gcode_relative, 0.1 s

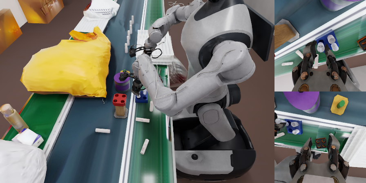R 317 -221 161, 31 3 -95, 9 -100 0, 53. L 354 -34 85, 11 -8 -99, -53 -85 0, 25. Camera 357 755 919, 0 -69 -73, -100 1 0

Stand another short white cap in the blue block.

T1 G91 G1 X-9.8 Y-16.9 Z-18.6 A-0.4 B0.9 C-1.2 S53.4
T2 G91 G1 X-1.6 Y-1.8 Z-0.1 A-0.3 B0.2 C-0.1 S0.0
